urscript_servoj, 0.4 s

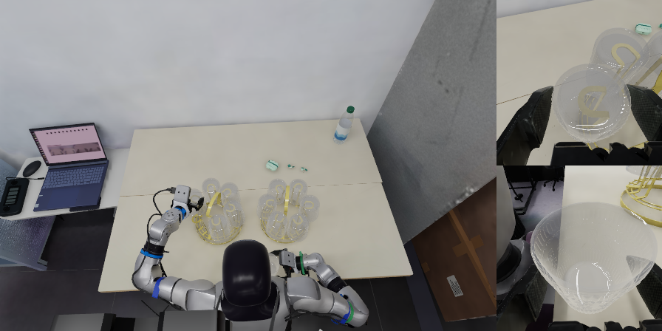R joints 15 -56 15 -28 24 -4 55, 128 -68 54, 5 92 -38, 100 -6 -2, 74. L joints -42 74 -11 -9 -86 55 7, 375 200 175, 79 -29 -54, -34 -94 0, 71. Camera -129 -6 1128, 55 -1 -83, -6 -100 -3
servoj([0.2653, -0.9789, 0.2637, -0.4922, 0.4223, -0.0776, 0.9634]) # right
rq_move(24) # right
servoj([-0.7406, 1.2888, -0.1925, -0.1591, -1.4960, 0.9632, 0.1303]) # left
rq_move(35) # left

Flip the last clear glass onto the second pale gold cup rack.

servoj([0.2643, -0.9789, 0.2641, -0.4932, 0.4223, -0.0753, 0.9634]) # right
rq_move(73) # right
servoj([-0.6922, 1.2792, -0.1912, -0.1770, -1.4623, 0.9208, 0.1149]) # left
rq_move(84) # left
